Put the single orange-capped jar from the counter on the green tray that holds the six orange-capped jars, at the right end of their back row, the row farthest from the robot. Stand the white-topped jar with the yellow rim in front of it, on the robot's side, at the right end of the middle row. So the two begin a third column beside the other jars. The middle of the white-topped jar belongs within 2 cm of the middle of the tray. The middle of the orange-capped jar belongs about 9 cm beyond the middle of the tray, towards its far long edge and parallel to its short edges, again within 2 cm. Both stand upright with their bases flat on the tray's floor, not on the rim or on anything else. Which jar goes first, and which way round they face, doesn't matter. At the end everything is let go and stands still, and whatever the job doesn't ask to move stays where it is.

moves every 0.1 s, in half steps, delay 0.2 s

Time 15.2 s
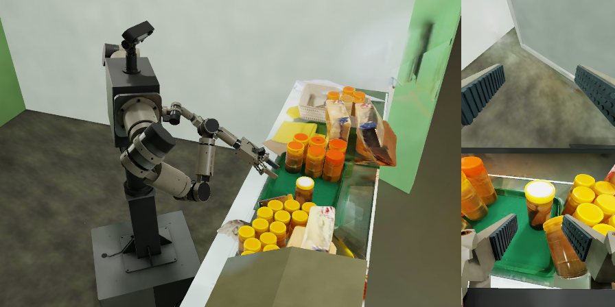C535 R549777612580559486483500401062e472784592 L482860814566571524532502405077e367799779 E459543

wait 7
B504503500
B506507499
B509511500
B511514500
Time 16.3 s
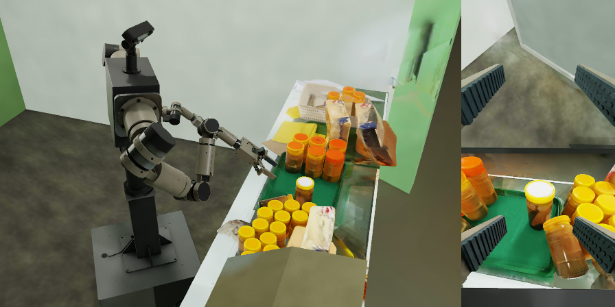C535 R549777612580559486483500401076e473784593 L482860814566571524532502405077e368799780 E459543

B512515500
B512515500
B512515500
B512515500
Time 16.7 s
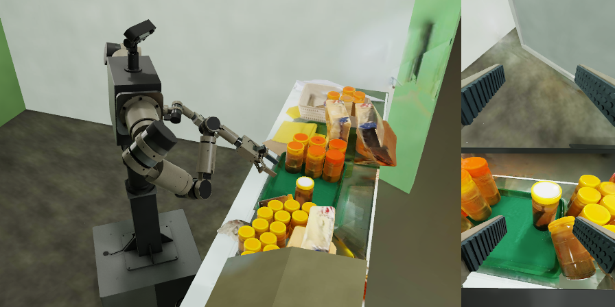C535 R551777616580559486483500401076e474784596 L484860818566571524532502405077e369799783 E459543

B512515500
B512515500
B512515500
B512515500
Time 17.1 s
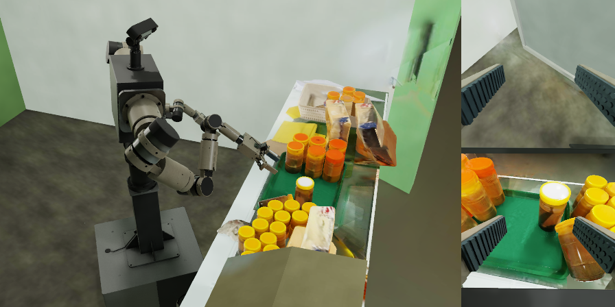C535 R552777622580559486483500401076e475784601 L485860824566571524532502405077e370799788 E459543

B512514500
B512514500
B512514500
B512515500
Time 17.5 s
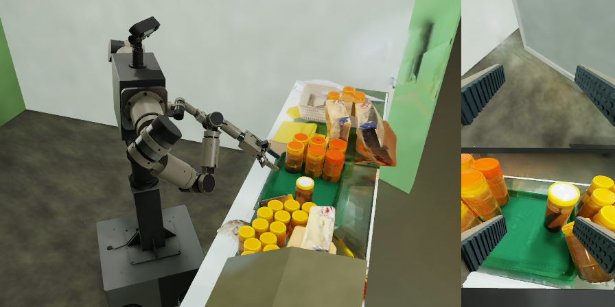C535 R554777626580559486483500401076e477784606 L487860828566571524532502405077e372799793 E459543

B512515500
B512515500
B512515500
B512515500
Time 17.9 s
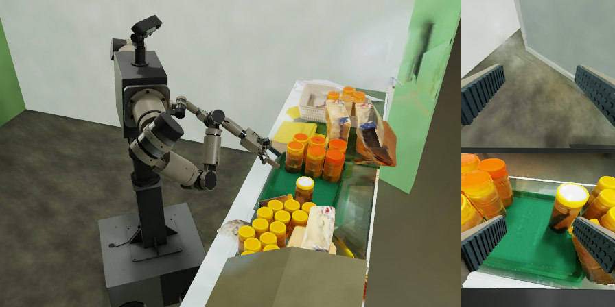C535 R555777631580559486483500401076e478784611 L488860833566571524532502405077e373799798 E459543

B512515500
B512515500
B512514500
B512514500
